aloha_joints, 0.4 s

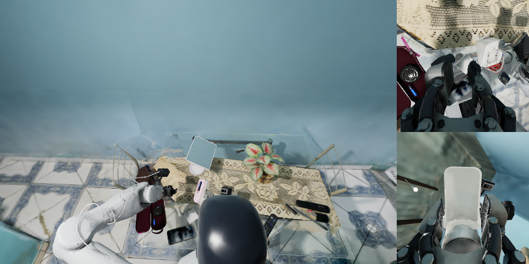R joints -74 -86 59 -77 23 -48 27, 440 41 278, 51 53 68, 48 48 -73, 58. L joints -50 -33 59 -112 -45 11 -21, 465 212 233, 45 -40 -80, -21 -92 34, 18. Camera -49 47 1281, 68 1 -74, -1 -100 -3
[-0.877, -0.584, 1.037, -1.957, -0.793, 0.195, -0.364, 0.15, -1.291, -1.509, 1.031, -1.341, 0.400, -0.842, 0.472, 0.48]

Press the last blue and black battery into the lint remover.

[-0.755, -0.538, 1.111, -1.992, -0.595, 0.340, -0.259, 0.20, -1.262, -1.522, 1.055, -1.299, -0.607, -1.002, -0.306, 0.14]
